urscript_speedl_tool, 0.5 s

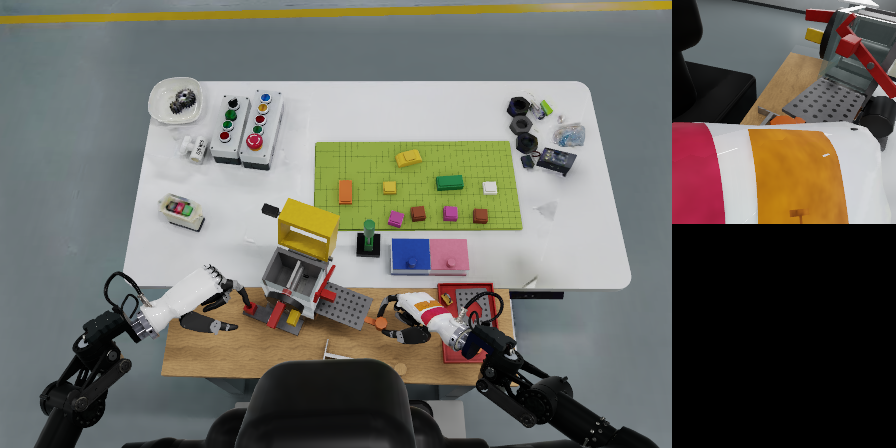R 77 1091 265, -93 32 -20, -25 -11 96, 23, tips -71 112 181, -80 165 200, -69 120 145, -87 120 134, -108 124 127. L -192 971 252, 85 36 -37, 45 -14 88, 39, tips -1 137 172, 4 199 183, 17 144 132, 32 153 122, 53 161 116. Camera 1207, -1 91 41, 100 2 0

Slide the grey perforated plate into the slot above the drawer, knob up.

speedl(in_tool([0.005, 0.015, 0.019, 0.00, 0.00, 0.00]), a=5) # right
rq_move(233) # right
set_thumb([0.000, 0.000, 0.000]) # right
set_index([0.000, 0.000, 0.000]) # right
set_middle([0.000, 0.000, 0.000]) # right
set_ring([0.000, 0.000, 0.000]) # right
set_little([0.000, 0.000, 0.000]) # right
speedl(in_tool([0.000, 0.000, 0.000, 0.00, 0.00, 0.00]), a=5) # left
rq_move(135) # left
set_thumb([0.000, 0.000, 0.000]) # left
set_index([0.000, 0.000, 0.000]) # left
set_middle([0.000, 0.000, 0.000]) # left
set_ring([0.000, 0.000, 0.000]) # left
set_little([0.000, 0.000, 0.000]) # left
